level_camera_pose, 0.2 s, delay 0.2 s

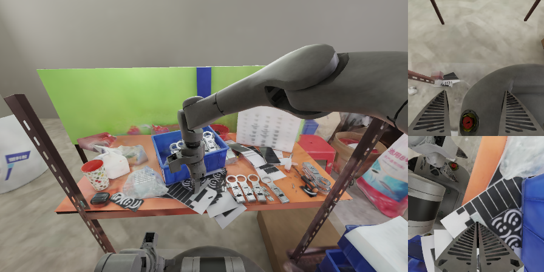R -41 552 485, 1 100 1, -36 -1 93, 0. L -199 815 336, 0 91 41, 100 0 0, 119. Base. Camera 587, 0 50 86, 100 1 0
R490638371501600501464499593000 L450704334500591541600500500119 B500500500

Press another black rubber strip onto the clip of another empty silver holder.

R490636372500600502464499593000
